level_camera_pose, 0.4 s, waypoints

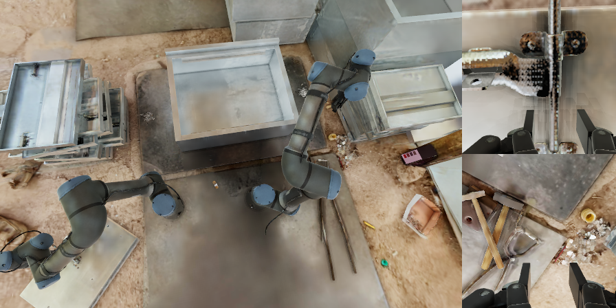R 599 893 549, 18 97 -12, 75 -6 65, 35. L -842 1293 -196, 18 98 -10, 52 -1 86, 39. Camera 1374, 5 95 31, 100 -5 0
R650723387518597488575494565035 L290823201518598490552499586039

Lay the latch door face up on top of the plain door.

L290782201518598490552499586039
